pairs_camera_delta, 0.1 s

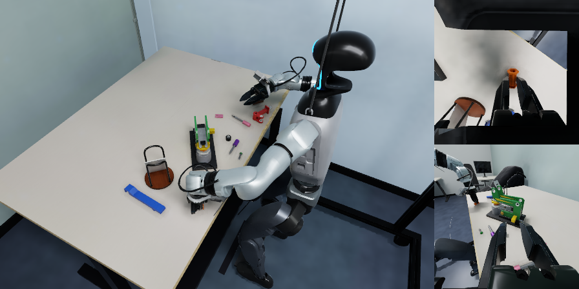R 103 -165 1119, -83 50 -25, -54 -61 57, 23. L -60 199 946, -1 58 81, 5 81 -58, 14. Camera 843, 1 -69 -73

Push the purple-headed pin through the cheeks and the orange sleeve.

R: position x=-3 y=+25 z=+6 rotation rx=+6.2 ry=-0.2 rz=-8.8 grip=+5 | L: position x=+0 y=-14 z=-12 rotation rx=+0.3 ry=-0.1 rz=-1.3 grip=-14
